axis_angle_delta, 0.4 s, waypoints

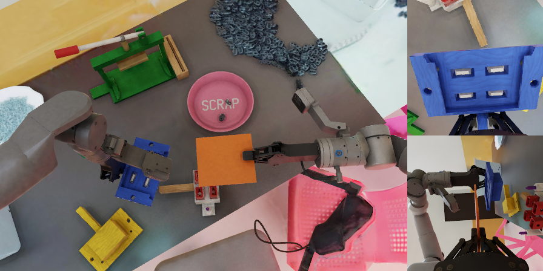R 326 -155 182, 27 96 -1, 0 -1 -100, 3. L 409 98 119, -1 -1 -100, -82 57 0, 15. Camera 168 -52 855, 32 -5 -95, -32 -95 -6

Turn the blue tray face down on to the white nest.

right position: 0.0 0.0 0.0; gripper: 0.0
left position: -2.1 -4.0 1.8; rotation: 0.03 -0.03 1.00 10.1; gripper: 0.0
